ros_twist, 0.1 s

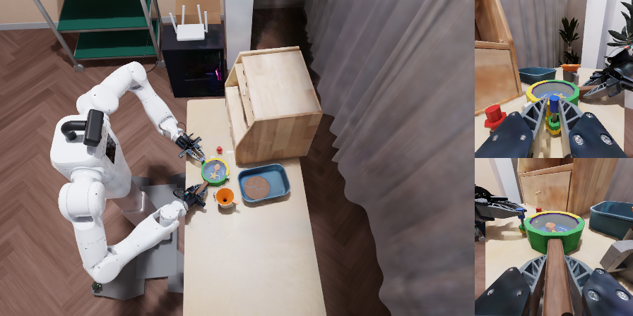R 366 -11 21, 57 71 -41, 78 -63 0, 24. L 368 132 61, 66 -74 -11, -75 -66 -1, 15. Camera 472 -586 1431, 5 46 -89, 100 -9 1

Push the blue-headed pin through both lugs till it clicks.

right_twist: {linear: {x: 0.000, y: 0.000, z: 0.000}, angular: {x: 0.00, y: 0.00, z: 0.00}}
right_gripper: {position: 0.000}
left_twist: {linear: {x: 0.002, y: 0.002, z: -0.025}, angular: {x: 0.00, y: 0.00, z: 0.00}}
left_gripper: {position: 0.000}
